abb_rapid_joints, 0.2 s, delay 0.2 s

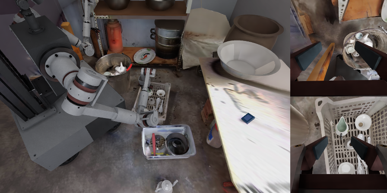R joints 135 -73 -134 -81 41 83 9, 523 -144 168, 28 22 -93, 50 -87 -5, 59. L joints -127 -108 87 -119 39 153 -14, 406 403 444, -3 2 -100, 66 -75 -4, 78. Camera -87 -827 1166, 42 48 -77, 75 -66 0
T_ROB_R: MoveAbsJ [134.5,-72.9,-134.1,-80.6,40.8,82.9,9.4], vmax, fine, tool0;
T_ROB_R: g_MoveTo 58.7;
T_ROB_L: MoveAbsJ [-127.0,-107.9,87.1,-118.5,39.2,153.0,-14.4], vmax, fine, tool0;
T_ROB_L: g_MoveTo 78.2;

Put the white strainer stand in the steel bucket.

T_ROB_R: MoveAbsJ [129.2,-68.2,-133.9,-77.1,39.0,74.7,3.2], vmax, fine, tool0;
T_ROB_R: g_MoveTo 60.0;
